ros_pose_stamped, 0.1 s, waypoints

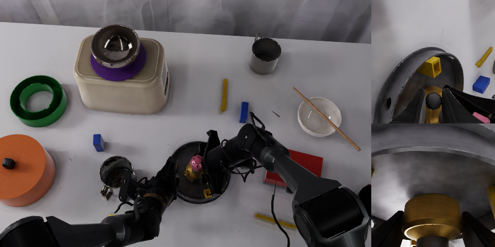R 331 -3 31, -6 54 -84, -100 -10 0, 56. L 304 60 62, 71 -22 -67, 63 -23 74, 16. Camera 5 6 981, 43 3 -90, 7 -100 0
right_pose: {position: {x: 0.3313, y: -0.0034, z: 0.0309}, orientation: {x: -0.711, y: 0.645, z: 0.209, w: 0.187}}
right_gripper: {position: 0.0560}
left_pose: {position: {x: 0.3036, y: 0.0601, z: 0.0620}, orientation: {x: 0.744, y: 0.531, z: 0.246, w: 0.322}}
left_gripper: {position: 0.0156}

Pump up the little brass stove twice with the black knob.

right_pose: {position: {x: 0.3340, y: -0.0062, z: 0.0287}, orientation: {x: -0.708, y: 0.651, z: 0.199, w: 0.188}}
right_gripper: {position: 0.0156}
left_pose: {position: {x: 0.3137, y: 0.0470, z: 0.0525}, orientation: {x: 0.738, y: 0.534, z: 0.262, w: 0.319}}
left_gripper: {position: 0.0000}
